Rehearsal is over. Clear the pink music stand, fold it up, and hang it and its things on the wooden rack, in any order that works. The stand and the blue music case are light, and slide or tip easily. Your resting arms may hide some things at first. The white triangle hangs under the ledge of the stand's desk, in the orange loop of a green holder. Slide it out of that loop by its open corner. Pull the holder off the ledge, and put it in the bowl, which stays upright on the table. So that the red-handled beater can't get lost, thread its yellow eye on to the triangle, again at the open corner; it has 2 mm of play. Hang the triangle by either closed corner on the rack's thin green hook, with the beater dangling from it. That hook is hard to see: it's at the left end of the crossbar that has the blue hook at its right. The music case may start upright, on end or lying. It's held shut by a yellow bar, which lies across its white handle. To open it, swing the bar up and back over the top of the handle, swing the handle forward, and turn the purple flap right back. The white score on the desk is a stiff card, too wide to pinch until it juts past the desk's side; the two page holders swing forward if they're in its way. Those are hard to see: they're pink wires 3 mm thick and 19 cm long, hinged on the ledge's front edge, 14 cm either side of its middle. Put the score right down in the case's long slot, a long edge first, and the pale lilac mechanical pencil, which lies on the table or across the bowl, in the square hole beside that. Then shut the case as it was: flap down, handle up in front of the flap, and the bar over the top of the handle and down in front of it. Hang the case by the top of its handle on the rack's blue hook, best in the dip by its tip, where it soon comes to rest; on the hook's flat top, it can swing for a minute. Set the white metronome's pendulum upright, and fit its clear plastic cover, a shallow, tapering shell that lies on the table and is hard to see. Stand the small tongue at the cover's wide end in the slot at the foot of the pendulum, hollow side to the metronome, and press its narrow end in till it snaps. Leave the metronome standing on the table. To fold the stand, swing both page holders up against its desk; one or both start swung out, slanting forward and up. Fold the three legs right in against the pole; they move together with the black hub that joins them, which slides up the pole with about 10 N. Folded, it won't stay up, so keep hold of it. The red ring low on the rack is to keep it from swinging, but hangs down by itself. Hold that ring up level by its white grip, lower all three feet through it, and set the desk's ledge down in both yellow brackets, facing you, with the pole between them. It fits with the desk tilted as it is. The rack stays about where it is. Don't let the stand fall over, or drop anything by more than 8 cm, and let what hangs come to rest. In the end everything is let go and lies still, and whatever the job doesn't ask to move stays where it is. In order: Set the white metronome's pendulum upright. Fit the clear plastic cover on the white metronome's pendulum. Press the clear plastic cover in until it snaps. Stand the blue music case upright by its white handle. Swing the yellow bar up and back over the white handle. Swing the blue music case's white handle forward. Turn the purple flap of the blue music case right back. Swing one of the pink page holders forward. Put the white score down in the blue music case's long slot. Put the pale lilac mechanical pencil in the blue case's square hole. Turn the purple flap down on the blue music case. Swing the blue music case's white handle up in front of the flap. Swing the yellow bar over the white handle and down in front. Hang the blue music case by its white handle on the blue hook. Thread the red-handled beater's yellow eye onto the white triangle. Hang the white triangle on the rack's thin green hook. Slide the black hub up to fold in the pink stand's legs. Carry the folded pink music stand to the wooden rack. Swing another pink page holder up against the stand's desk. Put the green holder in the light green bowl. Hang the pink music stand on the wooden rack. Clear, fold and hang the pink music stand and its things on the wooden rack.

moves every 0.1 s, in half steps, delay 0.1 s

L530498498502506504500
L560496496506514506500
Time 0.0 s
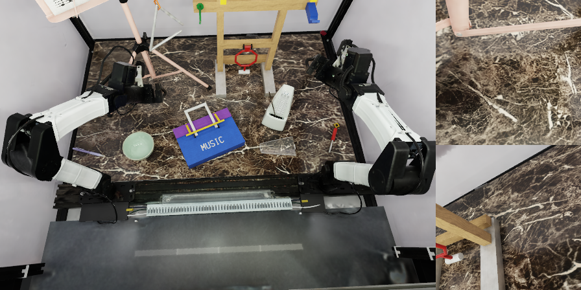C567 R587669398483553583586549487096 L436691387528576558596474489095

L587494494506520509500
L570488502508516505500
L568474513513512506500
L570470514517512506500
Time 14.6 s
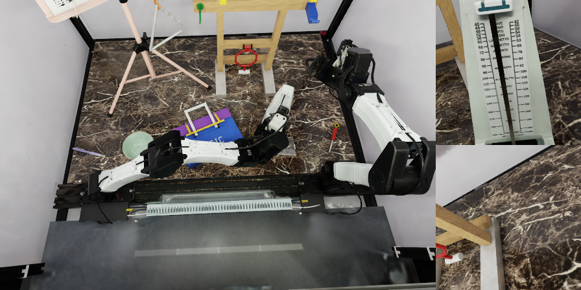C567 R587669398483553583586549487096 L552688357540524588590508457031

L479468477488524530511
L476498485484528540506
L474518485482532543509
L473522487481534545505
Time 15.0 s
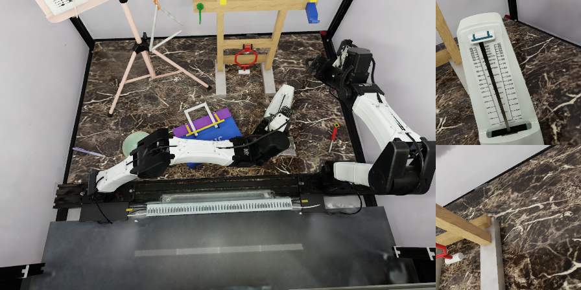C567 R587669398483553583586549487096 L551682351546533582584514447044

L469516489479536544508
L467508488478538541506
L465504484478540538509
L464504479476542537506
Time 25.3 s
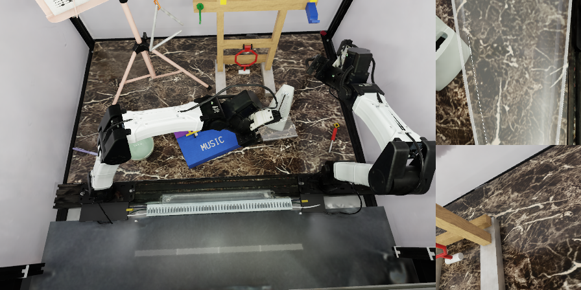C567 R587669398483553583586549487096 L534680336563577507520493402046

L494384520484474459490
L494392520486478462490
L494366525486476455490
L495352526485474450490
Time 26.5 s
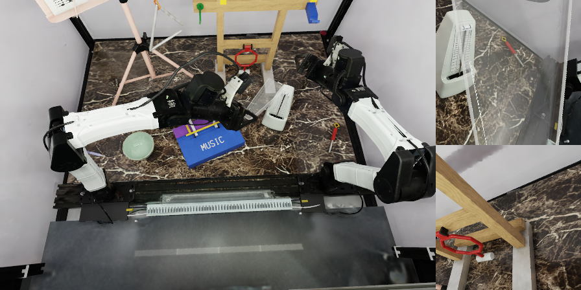C567 R573660397471539588585553505096 L522650340585549519545452424046

R412402481546486528500 L464346522477476435490
R414402478545488534500 L461342523479478434490
R420406472539488542500 L457344522481480433490
R424408467535488546500 L453346522481480433490
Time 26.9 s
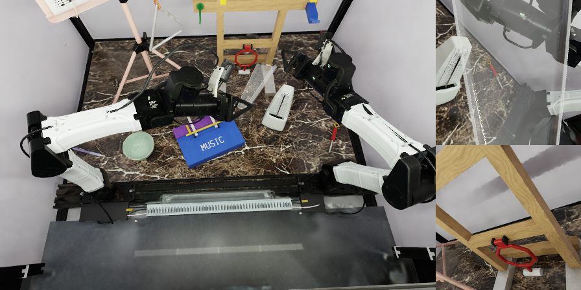C567 R557649394458518589577559524096 L517637341591534524541434437046

R431414463530488550500 L450346518482482431490
R433418459526486552500 L447348516482484431490
R440426456520484554500 L459372516491488444490
R441432455517482554500 L473396516497490457490
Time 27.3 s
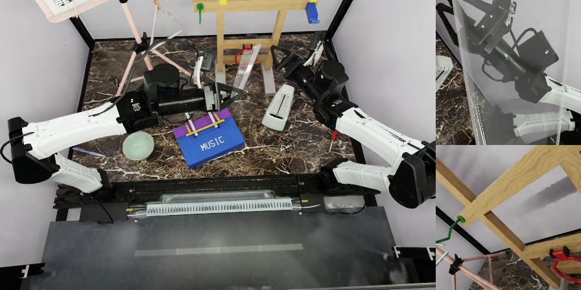C567 R545639388449497586560570539096 L511625342595515528529419449046

R443438451513482554500 L484420514502494471490
R445442448510480554500 L490440512504494479490
R450444441509478553500 L491446511506496483490
R456444436506476554500 L491448511507496481490
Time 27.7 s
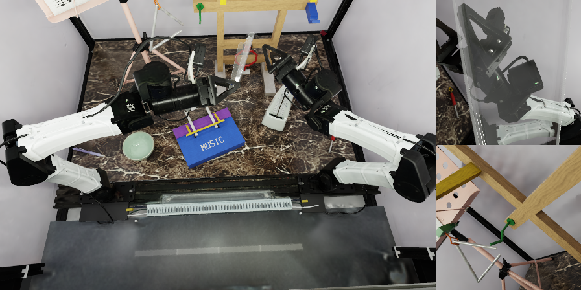C567 R534630380442479579538579549096 L509620342595509530523415452046

R462448430503476550500 L492450509508496484490
R465450425500474548500 L493458507506498487490
R478462443498480537500 L493468503505498492490
R481466440497480531500 L496476500503500495490
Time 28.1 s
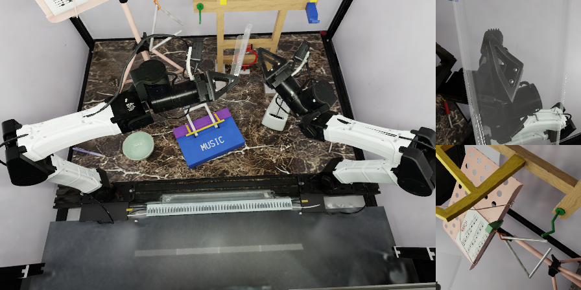C567 R526623370438464570512583554096 L509616344595503532519415451046

R484470437494480527500 L497480498
R479470429495478526500 L497486498
R490478446497484519500 L498492499
R495480456499488513500
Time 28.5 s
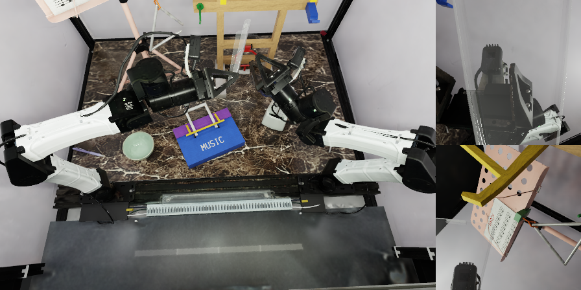C567 R521618360435458563496585553096 L508613344595500532517415450046

R497488465499490509500
R493490460498488506500 L502506501
R492490461500488504500 L502508501
R493494467500492504500 L502508501
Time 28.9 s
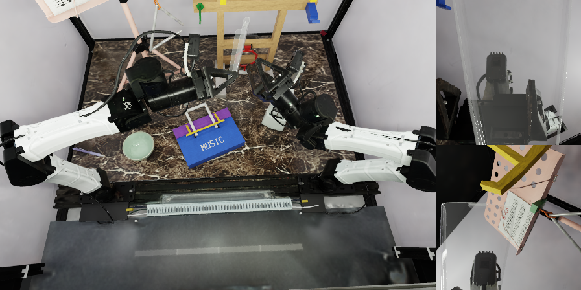C567 R520615355433455559489585552096 L508613344595500532517415449046

R493498474499494502500 L502508501
R494500477499494502500 L502508501
R496498481 L503506499
R497496479499494502500 L503506499
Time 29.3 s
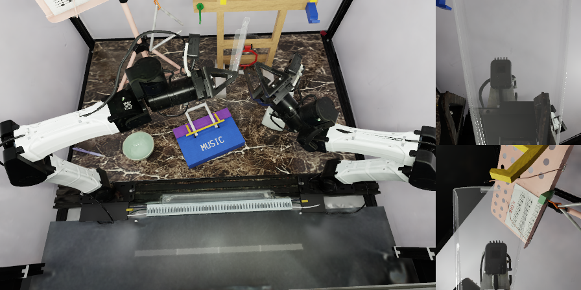C567 R518614351432454557486585551096 L508613344595500532517415449046

R497496479499494502500 L502506501
R499496483 L503506499
R499500490 L503504499
R499502494
